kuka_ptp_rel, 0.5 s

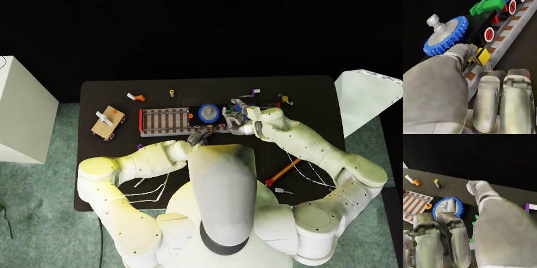R joints 55 -51 22 105 96 -38 3, 490 -73 196, 88 46 -11, 44 -70 57, 32, tips -33 -75 200, -29 -113 199, -15 -76 99, 4 -80 92, 22 -87 79. L joints 70 -40 -20 95 59 -19 7, 436 6 54, 63 -77 1, -18 -16 -97, 17, tips -31 91 192, -30 115 191, -12 79 97, 5 80 91, 24 86 80. Camera 3 52 1301, 32 -1 -95, -7 -100 -1

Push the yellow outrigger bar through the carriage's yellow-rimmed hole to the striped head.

R: GRIP(34.2)
L: GRIP(13.1)
L: SET_thumb({thumb_x 0.0, thumb_y 0.2, thumb_z -0.1})
L: SET_index({index_x -0.1, index_y 0.2, index_z 0.1})
